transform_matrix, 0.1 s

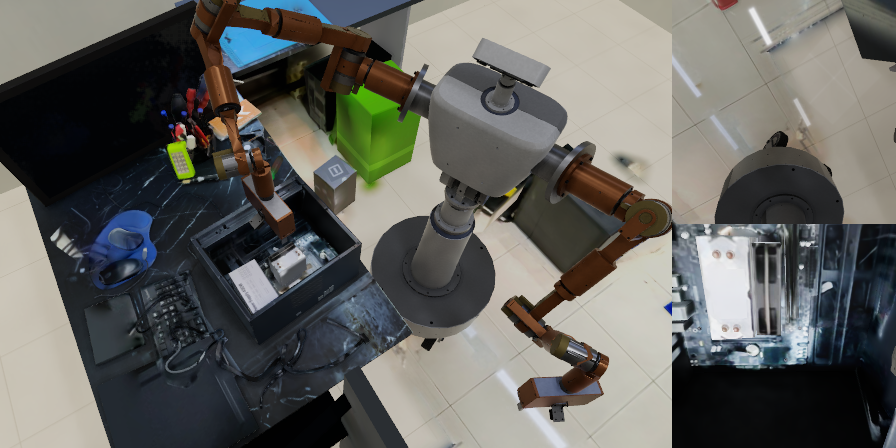R 558 -314 265, 0 0 -100, -26 -97 0, 84. L 481 464 88, 13 1 -99, 65 -76 7, 84. Base. Camera 938 178 1285, -41 -31 -86, -60 80 0
right matrix: 0.967 -0.256 -0.001 0.558 -0.256 -0.967 -0.004 -0.314 0.000 0.004 -1.000 0.265; gripper: 0.084
left matrix: 0.751 0.648 0.128 0.481 0.652 -0.758 0.014 0.464 0.106 0.073 -0.992 0.088; gripper: 0.084
base: 0.000 0.000 0.000

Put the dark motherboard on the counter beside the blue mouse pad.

right matrix: 0.967 -0.254 -0.001 0.571 -0.254 -0.967 -0.002 -0.302 0.000 0.002 -1.000 0.260
base: 0.000 0.000 0.001
